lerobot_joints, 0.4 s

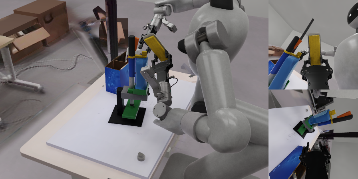R joints 68 72 -87 -96 -4 -54 26, 375 -153 288, 4 85 -52, 33 48 81, 46. L joints 33 45 26 -118 -70 -24 -56, 208 54 375, 38 -76 53, -86 -8 50, 44. Camera -165 1132 935, 35 -76 -54, -91 -42 0
{"right_j1.pos": 68.4, "right_j2.pos": 72.4, "right_j3.pos": -86.8, "right_j4.pos": -96.4, "right_j5.pos": -4.3, "right_j6.pos": -53.9, "right_j7.pos": 25.8, "right_grip.pos": 65, "left_j1.pos": 33.5, "left_j2.pos": 44.8, "left_j3.pos": 25.9, "left_j4.pos": -117.8, "left_j5.pos": -70.0, "left_j6.pos": -24.2, "left_j7.pos": -56.5, "left_grip.pos": 62}

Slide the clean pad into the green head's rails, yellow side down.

{"right_j1.pos": 66.3, "right_j2.pos": 78.0, "right_j3.pos": -94.4, "right_j4.pos": -105.1, "right_j5.pos": 23.7, "right_j6.pos": -46.9, "right_j7.pos": 36.3, "right_grip.pos": 64, "left_j1.pos": 33.5, "left_j2.pos": 44.8, "left_j3.pos": 25.9, "left_j4.pos": -117.8, "left_j5.pos": -70.0, "left_j6.pos": -24.2, "left_j7.pos": -56.5, "left_grip.pos": 0}
